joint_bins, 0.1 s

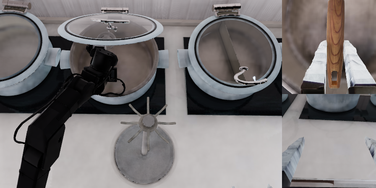R joints 0 0 -1 2 1 -2, 128 -329 142, 99 1 -15, 1 -100 3, 101. L joints -27 130 -118 32 20 -18, 524 137 122, 67 1 -74, 0 -100 -1, 24. Camera 109 -8 945, 37 1 -93, 3 -100 0

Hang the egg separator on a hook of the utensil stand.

128 128 128 128 128 128 255 129 116 154 108 124 134 1
